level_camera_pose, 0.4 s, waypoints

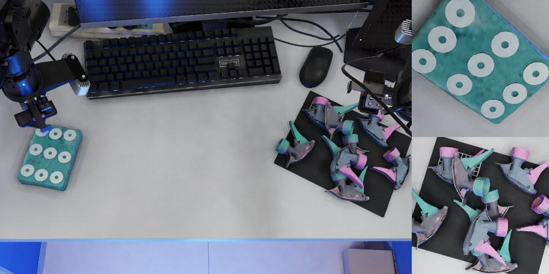R 321 565 344, 12 87 47, 98 -3 -20, 55. L -250 717 382, -2 100 -4, 51 -3 -86, 35. Camera 870, 6 90 44, 100 -7 0
R580641336512587547598497480055 L438679346498600496551497414035

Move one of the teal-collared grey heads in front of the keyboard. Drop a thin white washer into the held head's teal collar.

R570667343495596528587490548045 L441686343500600497594499465034
